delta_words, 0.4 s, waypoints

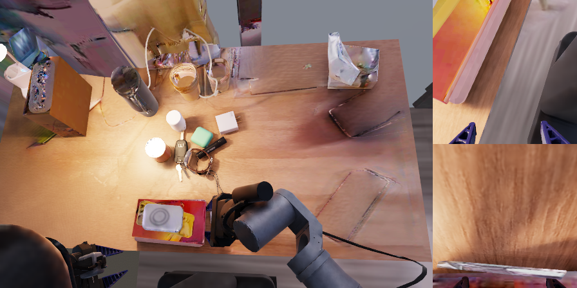R -135 842 42, -49 87 3, -6 0 -100, 53. L -335 784 -56, 59 79 20, 32 0 -95, 46. Camera 857, -12 95 28, 99 13 0

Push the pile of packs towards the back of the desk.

R left 59 up 2 away 1 tipaway 0 open 1 L right 8 down 1 near 6 tipaway 1 tipright 2 close 1
